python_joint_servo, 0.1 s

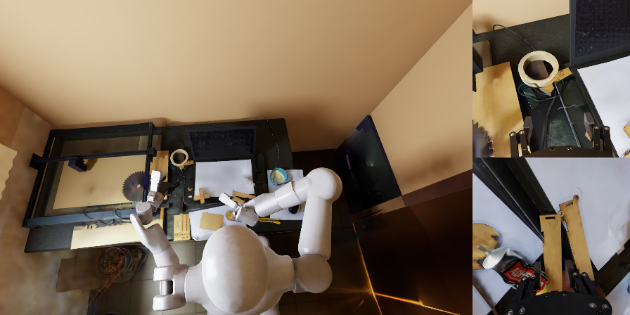R joints 94 18 -130 -118 121 27 -60, 327 -51 43, 41 0 -91, 78 -51 36, 33. L joints 2 10 -24 -115 21 53 -59, 460 323 148, 78 -24 -58, -27 -96 4, 71. Camera 63 2 1268, 41 -2 -91, -7 -100 -1
right.servo_j([1.636, 0.320, -2.265, -2.058, 2.118, 0.471, -1.040])
right.gripper.move(0.033)
left.servo_j([0.031, 0.172, -0.427, -2.004, 0.369, 0.923, -1.036])
left.gripper.move(0.071)

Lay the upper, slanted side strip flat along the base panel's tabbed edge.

right.servo_j([1.619, 0.320, -2.268, -2.042, 2.099, 0.474, -1.036])
right.gripper.move(0.034)
